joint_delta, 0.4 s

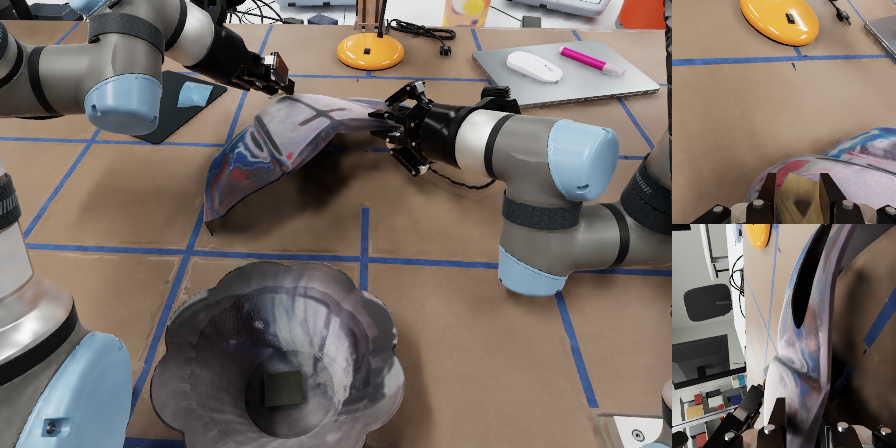R joints 99 -45 134 -245 -57 84, 507 -15 87, 67 66 -34, -33 -15 -93, 22. L joints -84 -116 -125 2 53 11, 604 146 82, 49 -54 -69, -39 -84 39, 30. Camera -68 11 481, 68 5 -73, 6 -100 -1

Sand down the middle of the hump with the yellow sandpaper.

R500500500500500500479 L512487515473481497470
